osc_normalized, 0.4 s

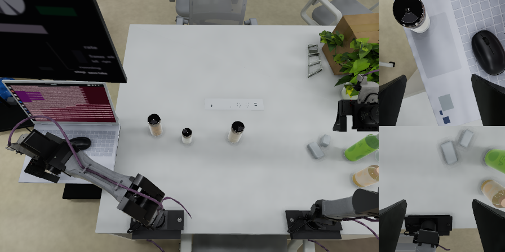R 267 -359 315, 45 -2 -89, 0 -100 2, 87. L 163 643 233, 24 62 -75, 95 -30 6, 86. Camera -124 193 1064, 46 -1 -89, 0 -100 1

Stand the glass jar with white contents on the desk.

[0.000, 0.000, 0.000, 0.000, 0.000, 0.000, -1.00, -0.069, 0.119, 0.020, -0.024, 0.004, 0.039, -1.00]
